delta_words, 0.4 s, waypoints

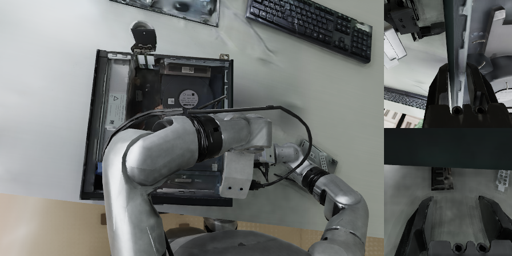R 285 680 83, -94 35 -3, -3 0 100, 52. L 253 558 109, 21 97 15, -98 21 4, 19. Camera 700, 29 93 21, 95 -30 0

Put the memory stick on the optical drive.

R left 19 down 5 near 20 ccw 5 tipright 2 L right 0 tipaway 0 close 19
